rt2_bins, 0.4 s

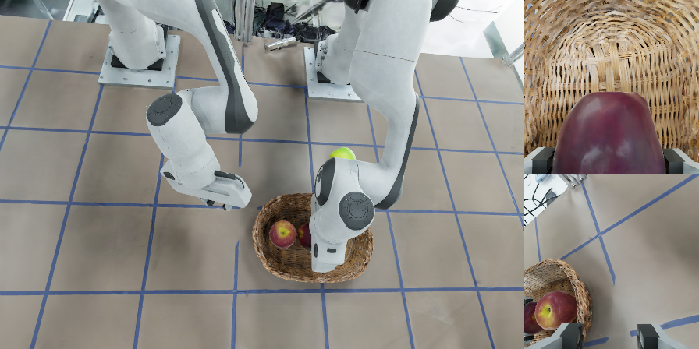R 599 -53 170, 33 33 -89, -32 -84 -43, 38. L 650 210 72, -4 0 -100, 100 -5 -3, 69. Camera 809 -25 847, -40 11 -91, 0 99 12

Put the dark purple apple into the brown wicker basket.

0 128 128 128 128 128 128 124 128 128 128 129 128 128 45
